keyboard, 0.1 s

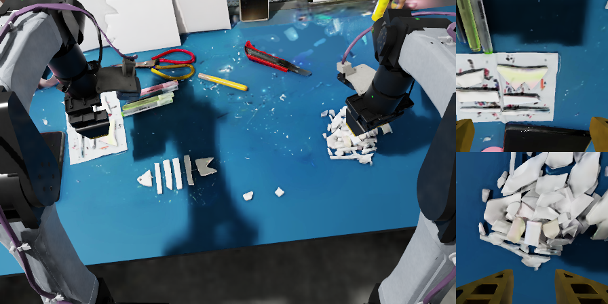R 253 640 366, 0 100 -1, 91 0 40, 26. L -278 606 388, -1 100 -1, 27 -1 -96, 82. Camera 719, -3 90 44, 100 3 0

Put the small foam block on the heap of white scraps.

R> a12 s7 q2 z5
